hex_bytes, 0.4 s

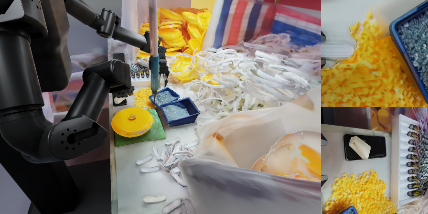R -171 465 745, -11 70 71, 99 0 15, 39. L 5 595 1049, 0 95 -31, -100 0 -2, 26. Camera 613, 0 59 81, 100 1 0

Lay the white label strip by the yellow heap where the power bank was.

800800800800800800A0682A80A7AF7FF804809EEF
